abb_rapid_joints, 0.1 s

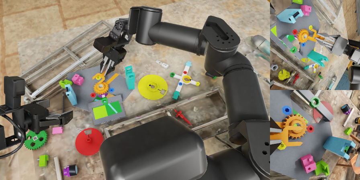R joints -93 -27 97 -69 -35 1 70, 525 -17 202, -18 52 -84, 86 50 13, 14. L joints -47 91 -36 -136 108 42 -5, 360 159 298, 37 -73 -58, -75 -61 28, 106. Camera 12 44 877, 48 -18 -86, -35 -94 0
T_ROB_R: MoveAbsJ [-92.6,-26.6,97.3,-68.6,-35.0,1.2,70.3], vmax, fine, tool0;
T_ROB_R: g_MoveTo 13.9;
T_ROB_L: MoveAbsJ [-46.9,91.5,-35.7,-136.4,108.3,42.3,-5.0], vmax, fine, tool0;
T_ROB_L: g_MoveTo 105.9;

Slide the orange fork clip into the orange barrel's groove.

T_ROB_R: MoveAbsJ [-92.5,-26.2,98.7,-66.3,-34.8,1.6,73.3], vmax, fine, tool0;
T_ROB_R: g_MoveTo 0.0;
T_ROB_L: MoveAbsJ [-48.0,91.4,-34.6,-137.8,106.3,42.7,-4.0], vmax, fine, tool0;
T_ROB_L: g_MoveTo 106.2;
